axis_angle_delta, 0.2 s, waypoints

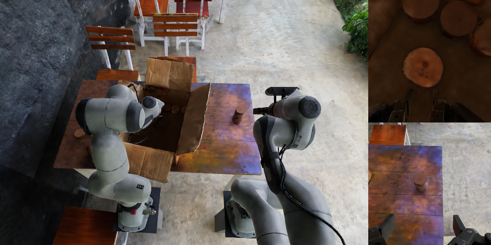R 356 -338 399, 50 -1 -87, 3 -100 3, 87. L 484 248 26, 23 8 -97, 32 -95 0, 32. Camera -188 20 1242, 49 2 -87, 5 -100 0

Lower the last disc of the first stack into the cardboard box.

left position: 0.3 0.0 0.0; rotation: 0.37 -0.87 -0.33 0.1; gripper: 3.2
